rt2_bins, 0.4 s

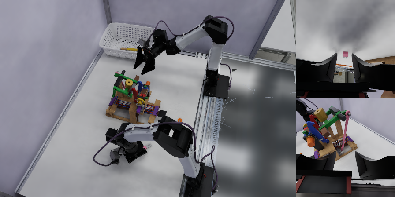R 406 -145 184, 52 85 -13, 84 -53 -12, 60. L 281 220 16, -13 -13 -98, 73 -69 -1, 46. Camera 126 621 1074, 16 -55 -82, -96 -28 -1

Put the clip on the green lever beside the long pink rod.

0 128 128 128 128 128 128 74 128 128 127 128 128 128 116
